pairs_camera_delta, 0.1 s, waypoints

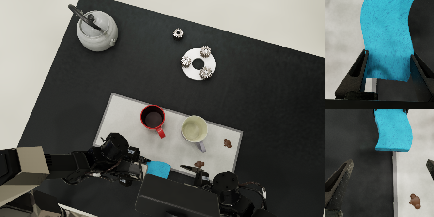R 51 235 646, -71 -8 70, 29 -94 19, 100. L -54 204 699, 71 32 63, -25 95 -20, 52. Camera 810, 0 -20 -98

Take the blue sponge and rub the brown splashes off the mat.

R: position x=-11 y=+0 z=+2 rotation rx=-0.2 ry=+0.1 rz=+0.5 grip=+1 | L: position x=+4 y=+4 z=-6 rotation rx=+0.1 ry=+0.5 rz=+0.4 grip=-40
